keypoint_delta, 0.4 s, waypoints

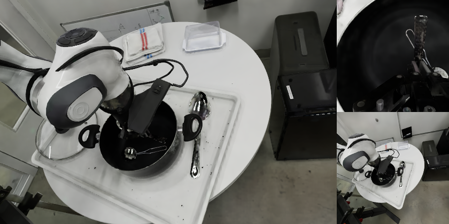R -221 519 311, 0 100 0, -46 0 -89, 8. Camera 615, -23 79 56, 96 27 0

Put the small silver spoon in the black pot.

R497544494496500493504500506
